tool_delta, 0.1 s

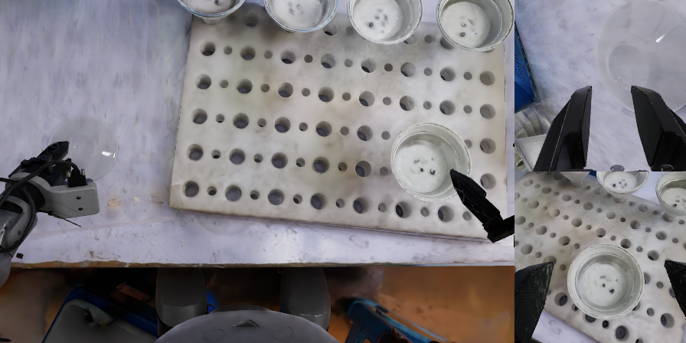R 284 450 89, -31 60 74, 93 1 38, 82. L -274 639 135, 15 70 70, -14 71 -69, 29. Camera 701, 4 98 17, 100 -4 0

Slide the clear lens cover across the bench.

L499488523499499500499
